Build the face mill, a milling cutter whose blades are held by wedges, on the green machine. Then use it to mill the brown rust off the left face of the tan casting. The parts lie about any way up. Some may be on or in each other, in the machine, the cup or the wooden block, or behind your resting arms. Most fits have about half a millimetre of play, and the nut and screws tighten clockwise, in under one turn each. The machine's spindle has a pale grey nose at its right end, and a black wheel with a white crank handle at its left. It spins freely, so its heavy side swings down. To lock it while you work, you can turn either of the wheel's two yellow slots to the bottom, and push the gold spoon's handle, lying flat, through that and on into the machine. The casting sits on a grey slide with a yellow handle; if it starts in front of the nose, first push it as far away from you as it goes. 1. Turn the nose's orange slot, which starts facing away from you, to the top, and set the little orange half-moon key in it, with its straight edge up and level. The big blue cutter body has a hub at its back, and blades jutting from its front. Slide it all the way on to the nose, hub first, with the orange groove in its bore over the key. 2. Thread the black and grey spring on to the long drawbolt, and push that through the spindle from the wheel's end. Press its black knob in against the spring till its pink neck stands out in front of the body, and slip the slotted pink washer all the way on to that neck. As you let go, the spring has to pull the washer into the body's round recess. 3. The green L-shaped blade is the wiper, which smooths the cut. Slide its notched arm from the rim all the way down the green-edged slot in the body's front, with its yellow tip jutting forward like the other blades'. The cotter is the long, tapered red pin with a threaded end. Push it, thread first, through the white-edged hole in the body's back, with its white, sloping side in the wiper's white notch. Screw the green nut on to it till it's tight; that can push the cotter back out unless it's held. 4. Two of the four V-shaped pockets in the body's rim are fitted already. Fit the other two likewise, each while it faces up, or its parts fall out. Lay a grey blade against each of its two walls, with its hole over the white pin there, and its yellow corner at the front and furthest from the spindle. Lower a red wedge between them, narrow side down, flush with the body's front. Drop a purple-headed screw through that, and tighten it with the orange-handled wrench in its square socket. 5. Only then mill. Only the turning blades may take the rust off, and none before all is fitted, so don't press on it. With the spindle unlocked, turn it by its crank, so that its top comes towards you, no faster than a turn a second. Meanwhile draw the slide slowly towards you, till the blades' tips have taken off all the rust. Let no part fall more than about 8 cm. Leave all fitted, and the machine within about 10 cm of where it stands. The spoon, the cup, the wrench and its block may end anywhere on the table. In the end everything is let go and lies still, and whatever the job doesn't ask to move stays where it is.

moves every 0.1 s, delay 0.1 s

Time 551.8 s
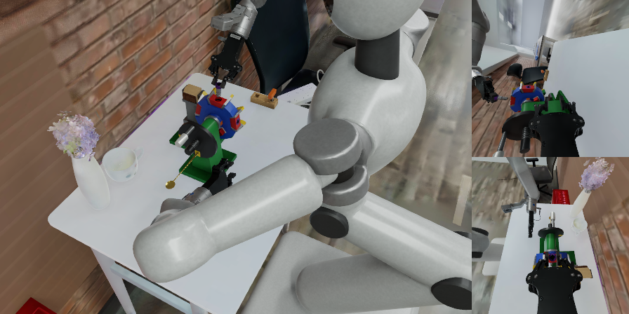C547 R487677482463570439411493546019e590619537 L496721446547524585516592465031e475645342

R500503500
R500501500
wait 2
R501501499
R501503499499500500490
R501505499
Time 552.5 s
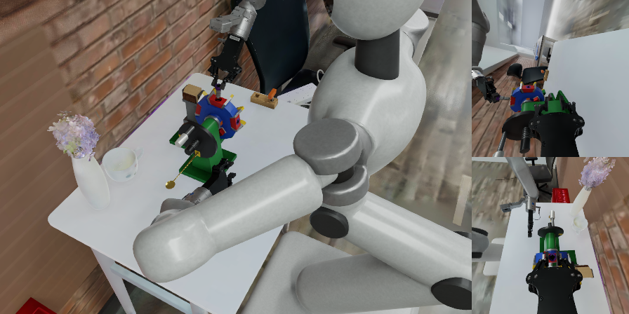C547 R486678483463570439412494546019e589619537 L496721446547524585516592465031e475645342

R501506499
R500504500
R500505500
R500506500
R500505500
